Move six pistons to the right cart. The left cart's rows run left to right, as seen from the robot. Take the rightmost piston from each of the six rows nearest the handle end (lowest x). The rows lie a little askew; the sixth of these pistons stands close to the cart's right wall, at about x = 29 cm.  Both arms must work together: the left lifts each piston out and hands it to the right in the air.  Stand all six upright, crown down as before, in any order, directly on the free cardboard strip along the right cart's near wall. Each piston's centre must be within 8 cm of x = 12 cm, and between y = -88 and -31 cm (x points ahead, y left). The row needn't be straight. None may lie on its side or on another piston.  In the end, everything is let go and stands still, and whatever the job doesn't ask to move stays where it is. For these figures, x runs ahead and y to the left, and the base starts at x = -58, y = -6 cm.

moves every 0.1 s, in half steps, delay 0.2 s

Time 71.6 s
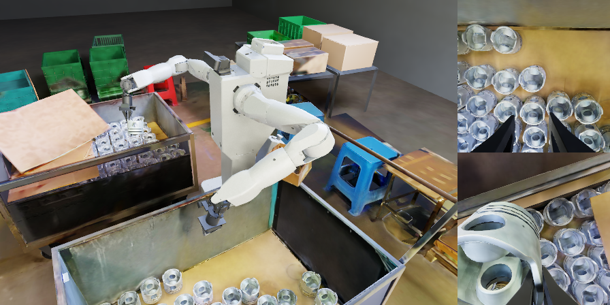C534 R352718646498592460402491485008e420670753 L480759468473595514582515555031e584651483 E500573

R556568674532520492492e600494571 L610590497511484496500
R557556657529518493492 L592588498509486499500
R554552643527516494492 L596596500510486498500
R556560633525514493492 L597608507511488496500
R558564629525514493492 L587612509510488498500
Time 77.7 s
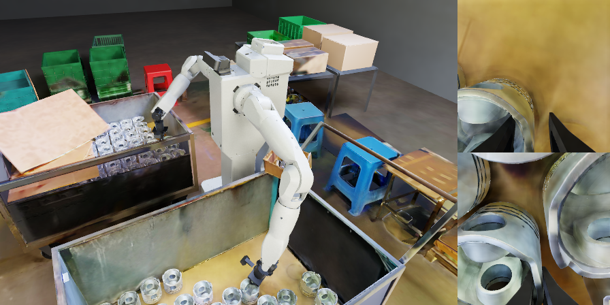C534 R379792714502600506400502504008e443675770 L530845467472594520560501580031e573692483 E500573

R498502499500500500507 L502504501500500500483
R498504506 L502504501500500500491
R501506507 L502504501500500500491
R502506505 L502502501500500500491
R501504503
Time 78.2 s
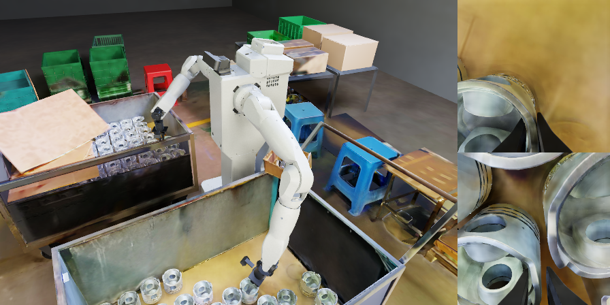C534 R379792713502600506400502504016e443674770 L530845466472594520559501581010e573691483 E500573

hold
hold
hold
hold
hold
L500504500
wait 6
R500494500 L502490501
R500484500 L501478503
R500466500 L503458503
R496452500 L501440494
R491432496 L497410486
R492422494 L495388482496498505491
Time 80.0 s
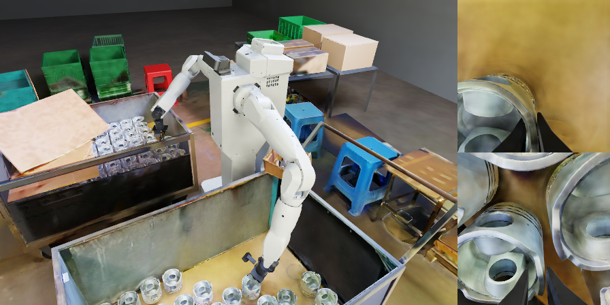C534 R380788713503600506400503504016e445673771 L534842472474594522560498580010e575687482 E500573

R482410477498496499500 L470366478493502506491
R473404462 L448356475493504506491
R457414438497492501500 L410362472492506509491
R449426415496488500500 L388372472493508512491
R445446400496486498500 L378386474491510511491
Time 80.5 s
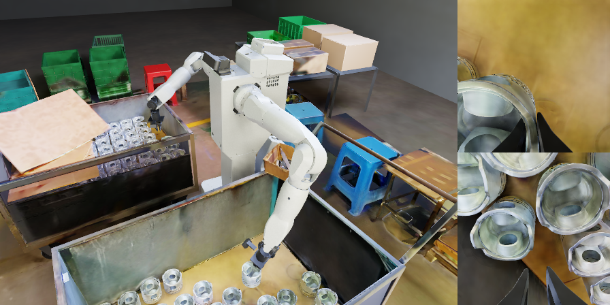C534 R376767709504600506400504502016e446670772 L531816472475595521562499578010e581665481 E500573

R441454394494486498500 L376390479493510510491
R439462393494486499500 L376394479492510509491
R439464393494486499500e424540439 L372396478491510511491e492478499
R443466390496486500500e426542433 L371396477492510514491e489486495
R447476386494488498500e421542425 L375398481493510512491
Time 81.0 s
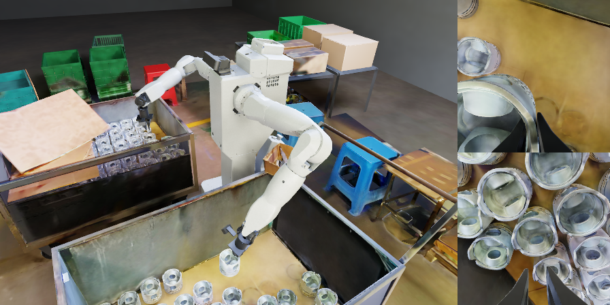C534 R362754686505600502400505492016e431674762 L504791468473594519569505573010e583655482 E500573

R453486377495488496500e418534417 L386404486493510510491
R453478371493486497500 L376398486492510514491
R450462374491488501500 L365390486490508518491
R451458381492490503500 L366384488490508518491
R457460386492492503500 L371382491492508518491
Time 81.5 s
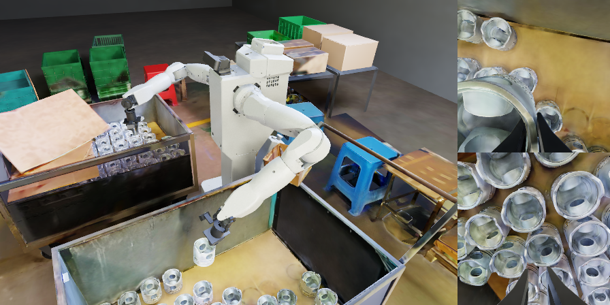C534 R350747661506600498402506483016e415681746 L478769466470594517574512566010e580655481 E500573

R462462386490492502500 L374382494492508518491
R465458383490494502500 L375378497491506520491
R471458381490494502500e450480418 L376374499491504522491
R475458381490496502500e453476417 L379372507491504522491
R469450380489496506500 L379372513489506521491
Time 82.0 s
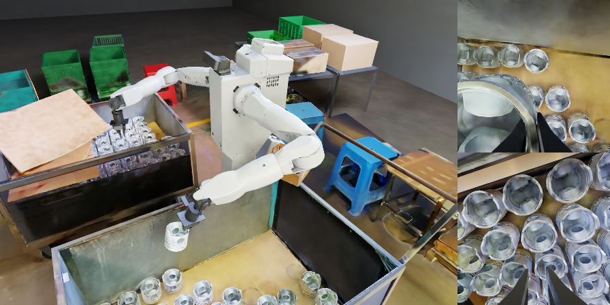C534 R340737635504600492403502477016e402682727 L451745466462591514577522560010e573663478 E500573

R468446377489498506500 L374380531487506520491
R480454378489496504500 L375392542488506519491
R492476423495498502500 L410422533493506517491
R492476423493498501500e481482442 L420444544493508512491
R493486456e488482467 L441460531490504509491
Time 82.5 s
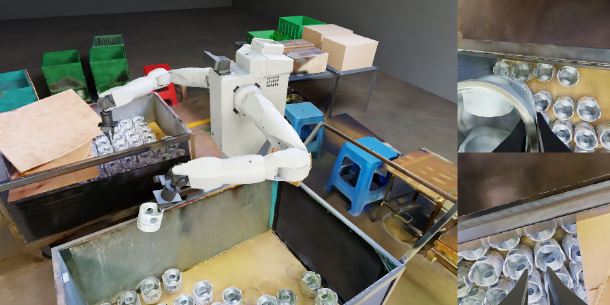C534 R334727608501599484403497475016e393678708 L427724471455589508576534555010e560675475 E500573

R482472436495500502500 L423454539485504511491e428558500
R493476449 L428452545491506511491e436550503
R493472421493498501500 L423468558488508508491
R500484444 L436482553491508505491
R491480429494500499500 L421484573486510503491
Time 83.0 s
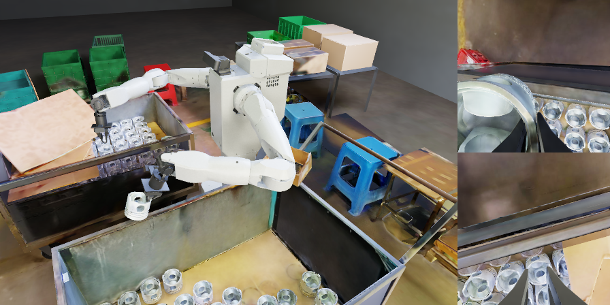C534 R331722595500598480403495475016e390675696 L415720481455589504579537549010e546687475 E500573

R493472404492498499500 L404492587480514502491
R487464383491498501500e489476398 L387500602476514501491e358550526
R498462367488496502500e493474388 L379510625479518498491e343550537
R504460364488496502500 L378520628478518495491e334540547
R506470370489496500500 L368526626475518493491e326530556
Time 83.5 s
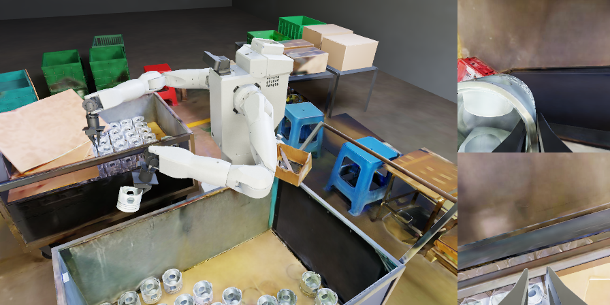C534 R328716575501596473403494476016e388673680 L400727498462593498585536538010e525697478 E500573

R508484375490498498500 L360526629475518493491e317520567
R523500381490498498500 L347518628473518493491e307506580
R535510389492498499500 L333516631473518491491e299494594
R545530421495496496500 L331498615476516494491e306482598
R544540447 L329484601478514495491e316470600
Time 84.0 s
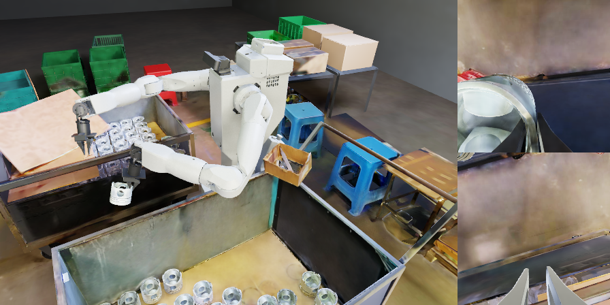C534 R329710546501594465403491475016e390670655 L383739519472596490592530525010e499703487 E500573

R534538476e503516499 L347466574483512499491e346462586
R521530492e498510510 L367452552486508503491e376456571
R508512501 L403446533491506507491e417462547
L442446514495504511491e458474521
R497500503 L472456499498502510491
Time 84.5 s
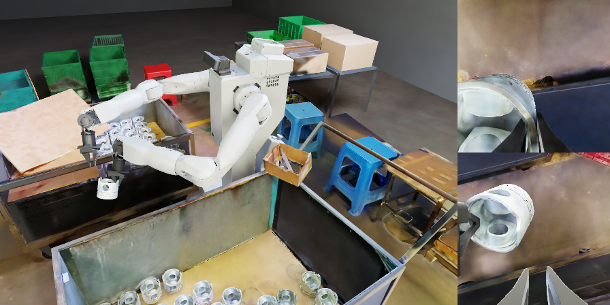C534 R338717536504593463404493473016e392674648 L361743532478596484596524517010e474701500 E500573

R495500502 L484472482497498507491
L485474485497498507491
L484470491497500507491
L483470495499500508491
L484472496499500508491
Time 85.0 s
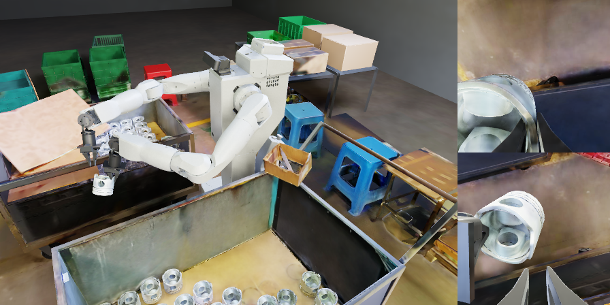C534 R338717536503593463404493474016e391674649 L358740534477596483596525515010e470698503 E500573

L488480497498500506491
L496494500
hold
L502506501
L500506500
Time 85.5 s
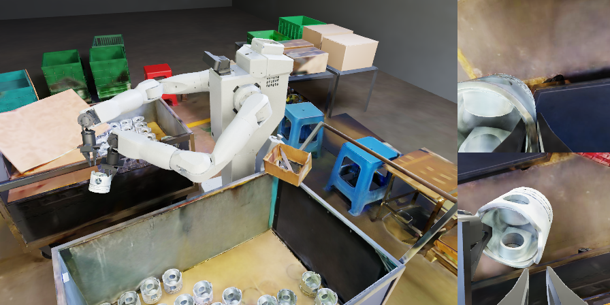C534 R338717536503593463404493474016e391674649 L356736533474595482595529515010e469697502 E500573

L500506500
L500504500
L500504500
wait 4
R502502501499500502519
R503502499499500502519
R502504501500500500512
R499506502
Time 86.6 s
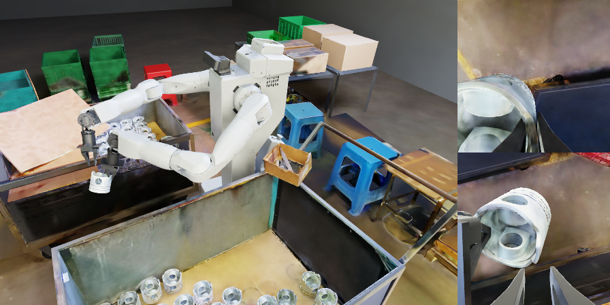C534 R338716536503593463404492474028e391674649 L356736533474595482595528515010e469697503 E500573

R500504500
hold
R504512491500504496500
R506518485499506491500
R506532481499506493500
R511542474498502495500
R507548475
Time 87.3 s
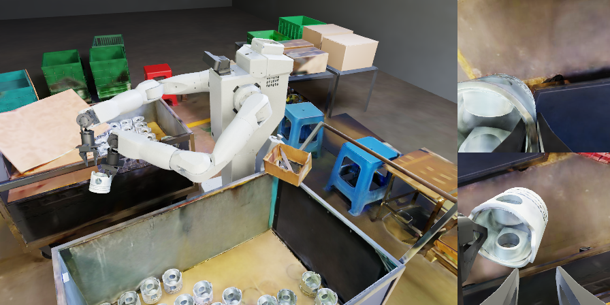C534 R336718536503593463403494477034e392675648 L356736533474595482595528515010e469697503 E500573

R501548477
R500540480
R503532484
R503518488
R502510494
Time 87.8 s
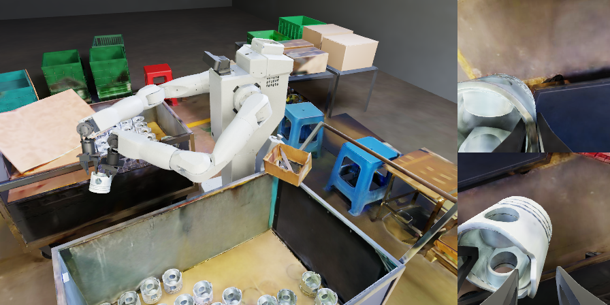C534 R337727531505592462402496478034e394679642 L356736533474595482595528515010e469697503 E500573

R501504498
hold
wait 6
R498502499500500500465
R498504499500500500465
R500504500500500500479
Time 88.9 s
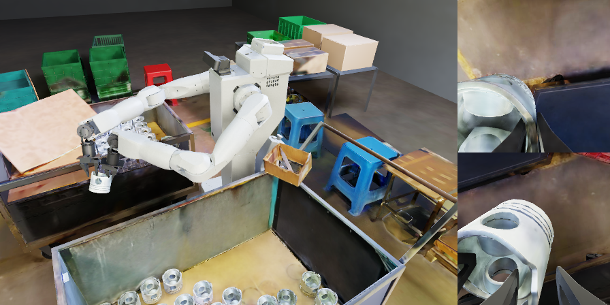C534 R337728530505592462403497478028e395680641 L356736533474595482595528515010e469697503 E500573

R499504502502500501485
R500502500502500501485
R500502500500500500486
hold
hold
R503504499
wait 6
L500502500500500500522
L500504500500500500522
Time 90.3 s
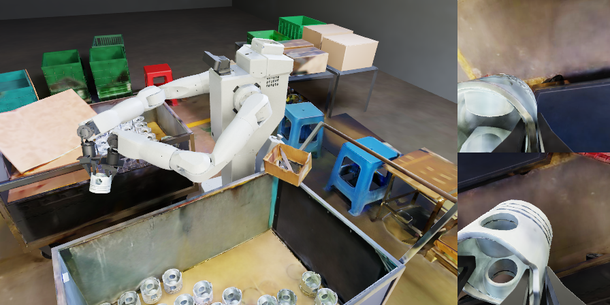C534 R337729530505592462402496478014e395680641 L356736533474595482595529515010e469697503 E500573

R502502501501500498488 L501504498502498501519
R505488493497500497492 L506518496
R502486494498500499492 L507520494
R503488493498500499492 L511524496502496494500
R503490493 L509520500
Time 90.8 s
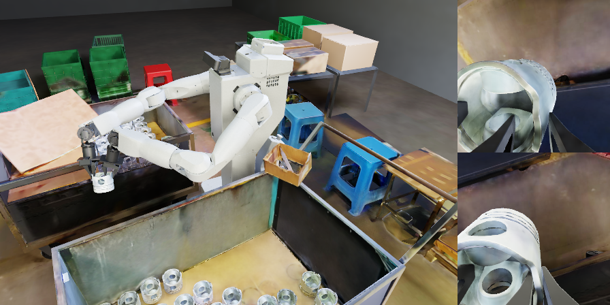C534 R336731531504593463402496478008e395681641 L355733534471594482594532513031e469696502 E500573

R502494494 L513508506500498500500
R502496496 L517496507499500506500
L525474508498502510500
R497504501 L532456512497502512500
R497506503 L540428508498502510500
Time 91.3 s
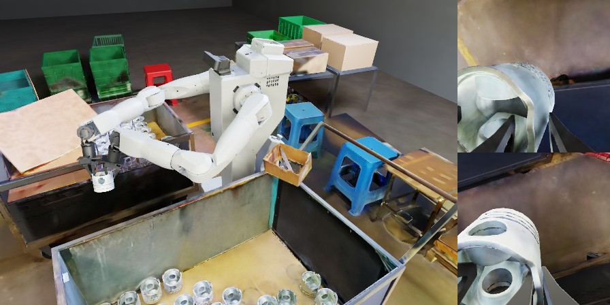C534 R337729529506593463403497478008e395680640 L356732534469593481593534514031e471696501 E500573

R495504502 L546410505499504508500
R481502503 L560422461499510508500e563456440
R468500504 L569448421497516512500e597466426
R462486527497500501492 L583482383494518508500e627484422
R465472550 L592502367495518507500e647496426
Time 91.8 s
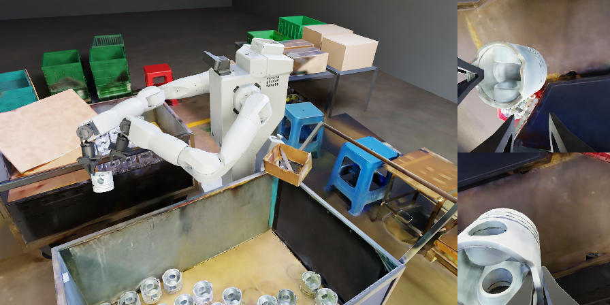C534 R336729530505593462402496478008e395680641 L366715534459589482590543508031e480691492 E500573

R478458591493498497492 L596514372496518505500e649500436
R478472577 L574514408498512504500e612500457
R482468603494504499492e469490624 L576518409499512502500e614498462
R491484572e480492587 L553518438498506499500
R506474596496500498492e480492618 L561524435499504497500
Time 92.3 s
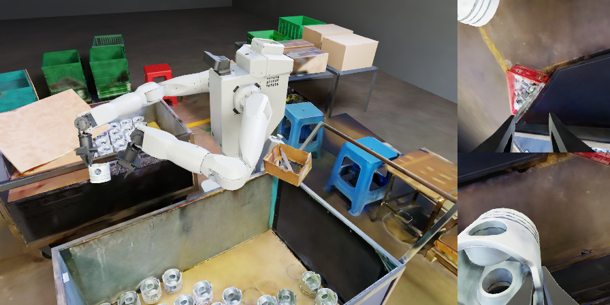C534 R330723541505591459403495478008e391678651 L381713510452586484587548496031e505688480 E500573

R509462621494500499492 L567526435501510498500
R512470594494500498492e490494613 L557522448501508498500
R508468623494502498492e497494638 L572532429501500494500
R506470644494504499492 L580536430503502493500
R513470658494504499492e517494668 L601548428507500488500
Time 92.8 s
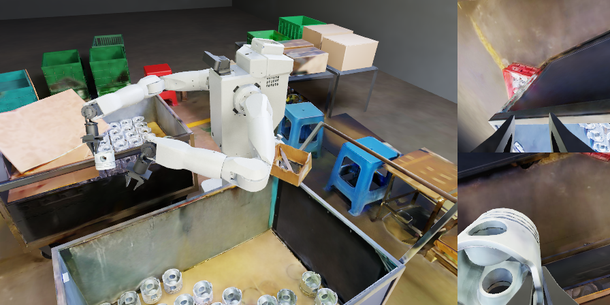C534 R333717560506590456403496478008e388676675 L395717495451586486587548491031e526685475 E500573

R520468672493504497492e528490678 L612554417506496485500
R525474685494506498492e540488685 L611556428507494483500
R528474697494506498492e554486693 L612558437509492480500
R528484712494508499492e570488698 L612562448509490480500
R530492724496508498492e583488701 L612568452509490478500
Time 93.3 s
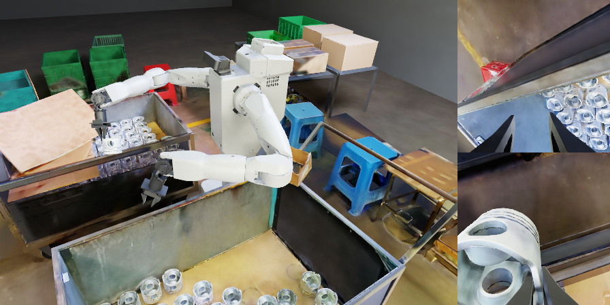C534 R335712586505588453402495480008e391674703 L417727478459591490591540494031e547679473 E500573

R530512735498510499492e596490698 L612570457511490479500
R530528744501512498492e606492694 L611570459513490480500
R528552749506514496492e614494684 L612572461512488481500
R529572752511516496492e619498673 L612574463512486481500
R529586752517520496492e621498659 L611576469514488482500
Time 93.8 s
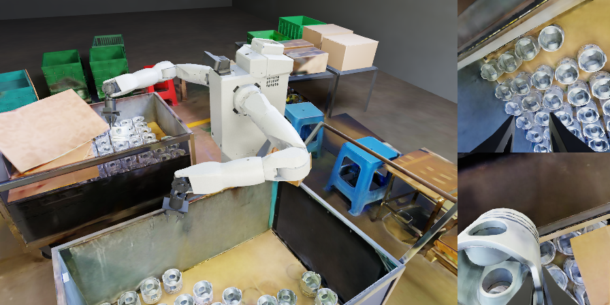C534 R338711615503588452401495484008e401672728 L443742468475597496597525505031e563673475 E500573

R530596750521520496492e621498644 L609576470515488485500
R534598745526520496492e620496630 L610578473516488487500
R537596738527520494492e616496615 L611578474516488487500
R544584728529520493492e613494603 L608580477516488489500
R545572713529518493492e605492589 L603582479517488492500
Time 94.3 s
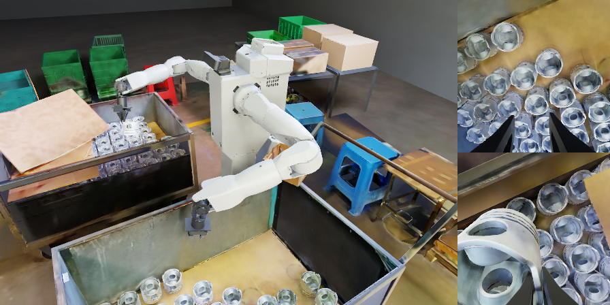C534 R341723652500592461400497493008e418671751 L468760460486599507598512517031e574667478 E500573

R548558697528516495492e600490576 L601586483518488495500
R547544679526514496492e592490564 L601590483518488495500
R547536659524512495492 L596594485517490496500
R546534646522512494492 L589598486516490498500e493512497
R548542641522510494492 L581604489516492498500
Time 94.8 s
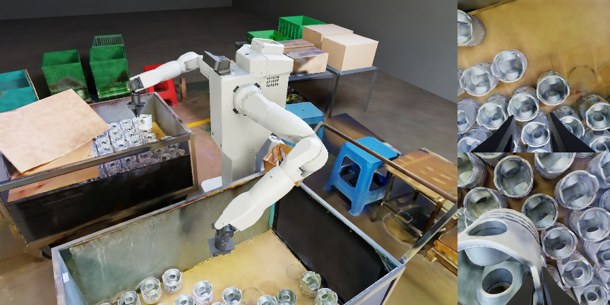C534 R350736697498598482400499505008e439669768 L492780455489598519596505528031e579665480 E500573

R553548640522510494492 L579622495517492501500
R553564634520510493492 L578636501514492497500
R551574629519510495492 L559622506512496497500
R542584594515506496492 L522598505508498501500
R534582567511504496492 L503586508
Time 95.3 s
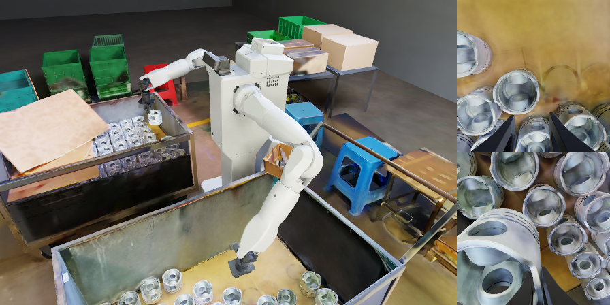C534 R360745728500600499401500512008e454666776 L513806451488595529594501535031e576672480 E500573

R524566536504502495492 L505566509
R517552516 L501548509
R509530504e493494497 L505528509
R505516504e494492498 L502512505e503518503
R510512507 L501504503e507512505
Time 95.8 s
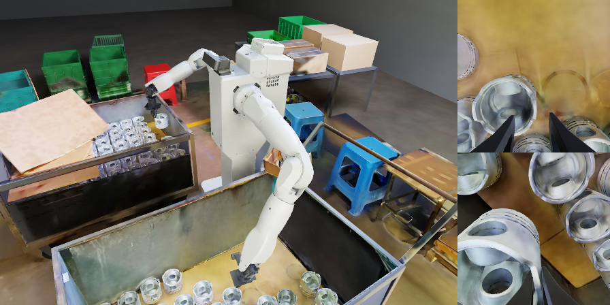C534 R365759740501600505401500515008e458666777 L513821452486594531593502536031e570683479 E500573

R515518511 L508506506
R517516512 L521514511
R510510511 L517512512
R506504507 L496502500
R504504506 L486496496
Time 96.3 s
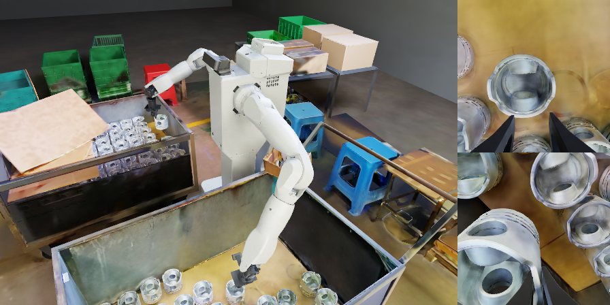C534 R365761738502600504401501514008e457665777 L515822452487594532593500536031e570684480 E500573

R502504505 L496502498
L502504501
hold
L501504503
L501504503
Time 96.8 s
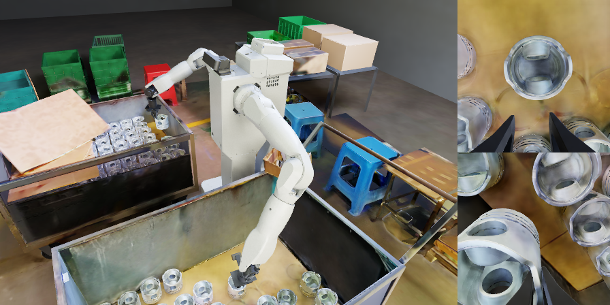C534 R366761739502600505401501515008e457665777 L513822452487594531593501536031e570684480 E500573

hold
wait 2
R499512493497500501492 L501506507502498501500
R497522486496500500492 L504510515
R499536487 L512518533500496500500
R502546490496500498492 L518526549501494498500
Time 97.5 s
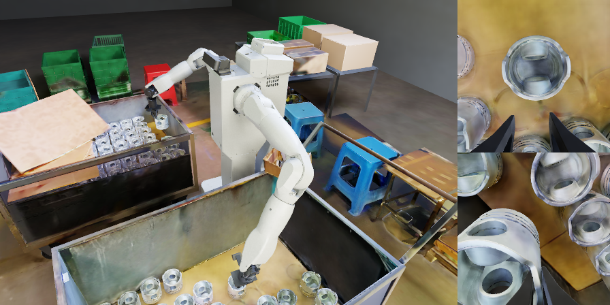C534 R366761739501600504401500515008e457665777 L514822452486594531593501536031e571684480 E500573

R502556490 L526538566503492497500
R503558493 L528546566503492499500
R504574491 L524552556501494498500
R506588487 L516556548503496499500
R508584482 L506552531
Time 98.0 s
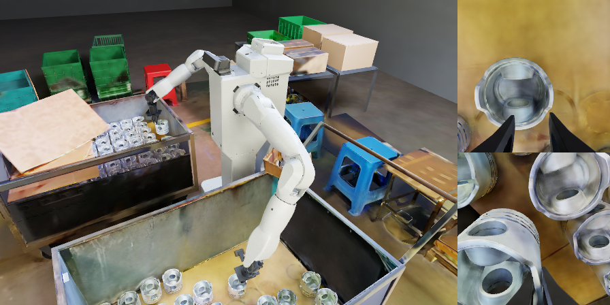C534 R365772738501600502401500515008e453667775 L518829463484594531591502541031e572685480 E500573

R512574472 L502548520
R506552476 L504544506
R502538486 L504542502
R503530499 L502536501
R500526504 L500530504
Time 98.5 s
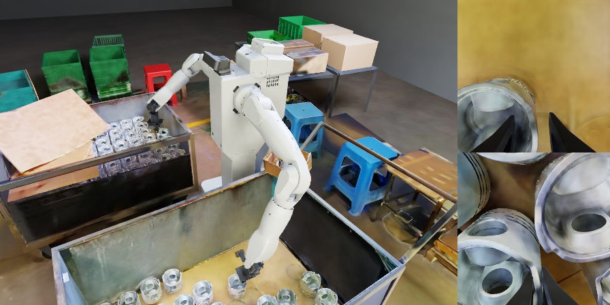C534 R366788734501600502401501514008e447672772 L519840469484593532590501543031e570693482 E500573

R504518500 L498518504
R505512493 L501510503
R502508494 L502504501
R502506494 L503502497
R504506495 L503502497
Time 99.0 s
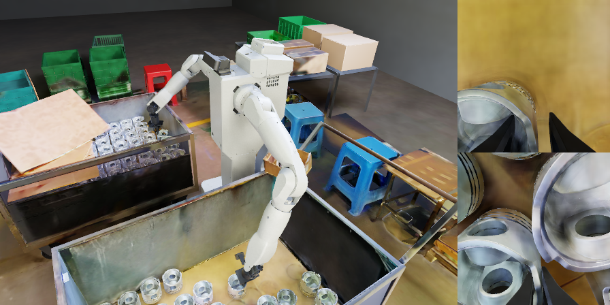C534 R366791735501600503401501515008e445673771 L519845470483593532590501543031e568697483 E500573

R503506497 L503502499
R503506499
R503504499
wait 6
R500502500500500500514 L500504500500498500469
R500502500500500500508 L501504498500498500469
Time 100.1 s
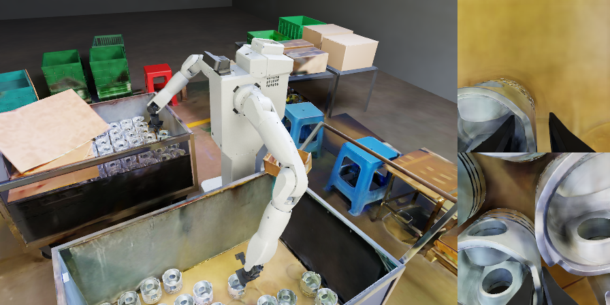C534 R366792735501600503401501515008e445673771 L519845470484593532590501543031e568697483 E500573

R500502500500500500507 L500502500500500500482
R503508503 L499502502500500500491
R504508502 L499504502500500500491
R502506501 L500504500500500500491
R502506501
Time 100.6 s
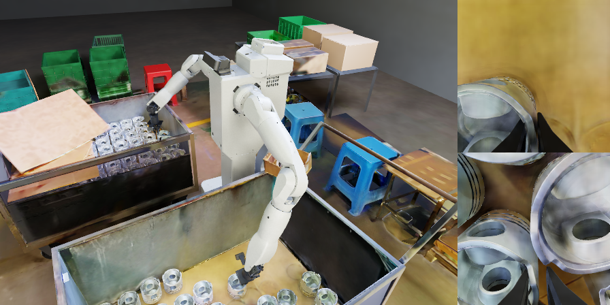C534 R366791734501600502401501515016e445673771 L519844470483593532590501543010e568696483 E500573

R502506501
R502506501
R502504501
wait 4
R500494500 L500490500
R500484500 L501478498
R498468499 L499458497
R496454500 L493440491
R490436498 L482410481
R492426494 L473388477496496505491
R483414478 L452366471497496507491
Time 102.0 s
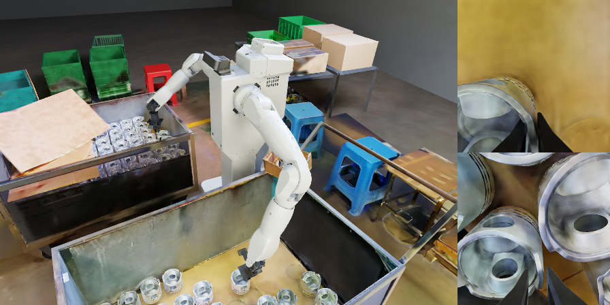C534 R367785734502600502401502515016e447671772 L523838473488594533591497542010e571690482 E500573

R476406464497498501500 L440360463497496507491
R464414437496494500500 L410366455496496509491
R458426421496494500500 L390376453495494511491
R452446403496492500500 L376390453496494514491
R451456392494490499500 L372396458498494514491
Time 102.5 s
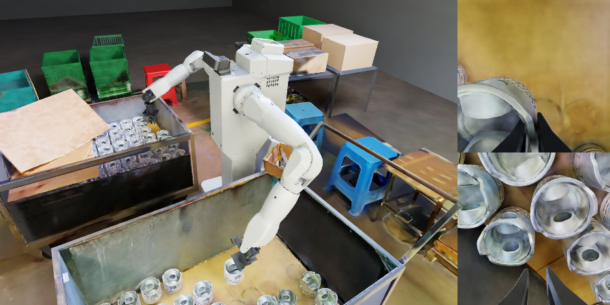C534 R362765727503600501401503514016e449669773 L512810468486594532590498544010e577672480 E500573

R450464389494490499500 L373400461497494512491
R447468390494492498500 L371398460497494512491
R448470393494492499500 L368396463498492514491
R448472388494490499500e432538445 L366394468500492515491
R452472388492492499500e436540442 L370390473500492515491
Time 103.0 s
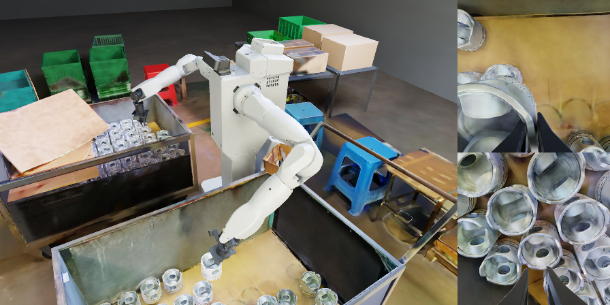C534 R351755702505600497400506507016e435673765 L486788460480593530587503549010e575670479 E500573

R457480383493492497500e432540436 L371386475500492515491
R462492381493492495500 L374380479499492517491
R468486377493490497500 L376374484501492518491
R462468381491492501500 L381368493503490519491
R459458387490492502500 L385366499503490519491
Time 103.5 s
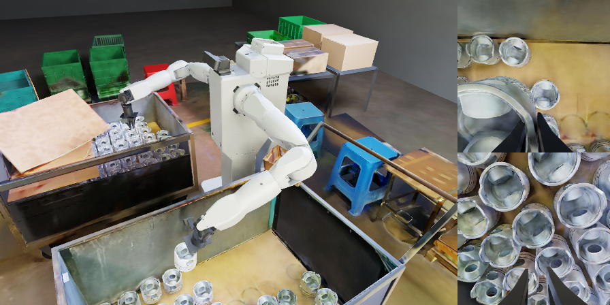C534 R341748677507599491400507500016e420679751 L460765456472591530583508555010e568673477 E500573

R463458388490494502500 L388364506501492518491
R469458389490494502500 L389362515501494518491
R473456386488494503500 L389362531501494518491e453530493
R476454383488494503500 L389364541501496518491e446536494
R477452386488494502500e456484431 L390378559498498514491e433540495
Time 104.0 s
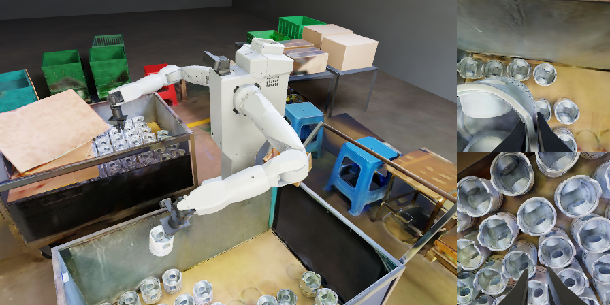C534 R332740652507599484400506493016e407682735 L437739458462588529578513561010e560676475 E500573

R479452387488494502500e456480429 L389396576497500512491
R477442386488494503500 L392418599494506508491
R478440384487496505500 L390416603490510509491
R482446385488496503500 L390428609483514510491
R483452388488496502500 L394444615480516507491
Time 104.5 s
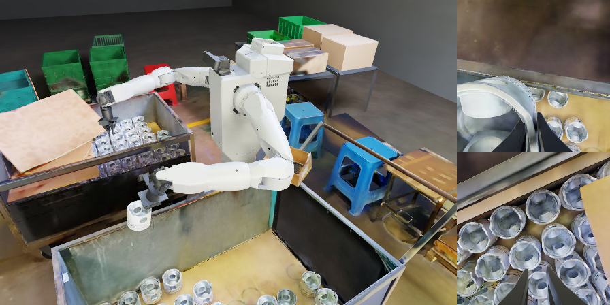C534 R327729626507597475401504488016e397679719 L415719473459588526576517562010e543685474 E500573

R484454386488496502500 L401470623477518503491
R484450384488496502500e473476412 L404482626476520500491
R487450383488494502500e476472409 L406490627474520500491e372522530
R484446384488494502500 L407492625474520500491e369514537
R485448383488496502500 L401500623471522501491e364504544
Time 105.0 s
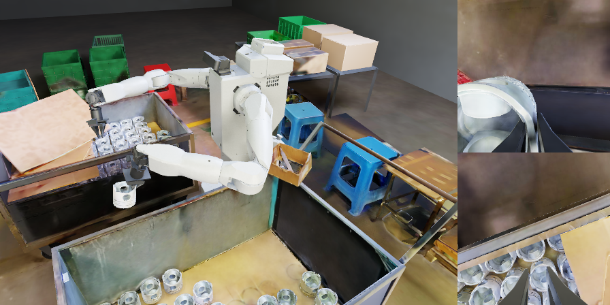C534 R323718600507594466401502486016e391677700 L395719501467593515585522548010e517691477 E500573

R490456381489496500500 L402506628471524496491e359492550
R500464378489494500500 L393506628471524496491e352484561
R507468377487494499500 L386504629468524497491e345476573
R519482386489496500500 L373500624468522499491e341468586
R526498398492496499500e504494430 L363500626468522497491e336460604
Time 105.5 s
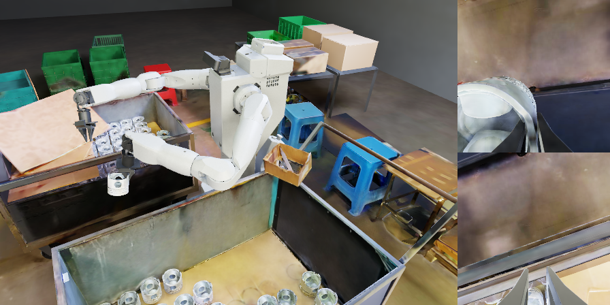C534 R320708574508591458402501482016e387673677 L379728526478598502594521528010e490693487 E500573

R536512426494498498500e504502460 L361490610472520499491e345456608
R536520452 L359478596476518500491e354450611
R527518479 L372464569481514503491e381448595
R519522491 L390454548486510507491e408450578
R510514498 L423450528492506509491e442462549
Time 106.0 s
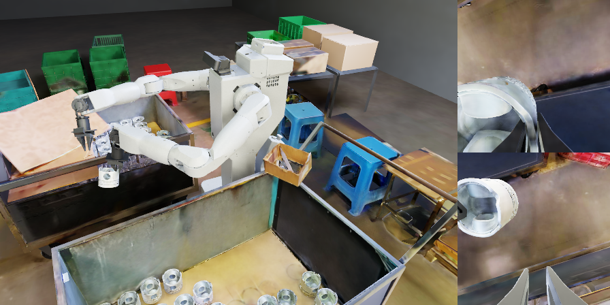C534 R328708554510588454402500479016e388673664 L361734544484598490597517515010e467689501 E500573

R502504501 L458454512496502509491
R497498503 L483466495499500506491
R495496502 L488476488498498506491
R497498501 L485476489497500507491
L485474494499500508491
